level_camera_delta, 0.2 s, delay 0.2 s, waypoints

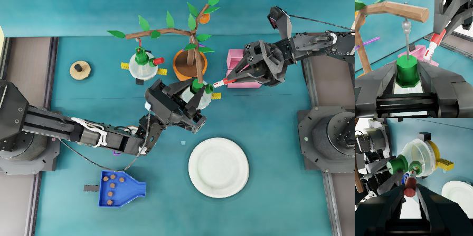R 138 569 257, -81 58 -9, 58 81 -2, 14. L 52 588 245, 66 8 74, 75 -2 -67, 24. Camera 796, 0 97 26, 100 0 0

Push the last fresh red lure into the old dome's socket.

R496507498501500499486 L501500500500500499476
